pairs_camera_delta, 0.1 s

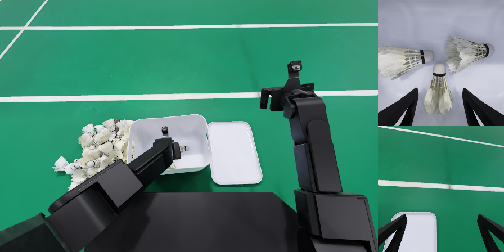R 302 -116 564, 11 -45 89, 99 -7 -15, 99. L -91 134 765, -1 36 93, 99 -12 5, 60. Base. Camera 798, 0 -50 -86

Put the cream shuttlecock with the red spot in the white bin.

R: position x=+0 y=+0 z=+0 rotation rx=+0.1 ry=+0.0 rz=+0.0 | L: position x=-5 y=-21 z=-29 rotation rx=+0.0 ry=-0.8 rz=-0.4 grip=+1 | base forward=+0 left=+0 turn_left=+0.0
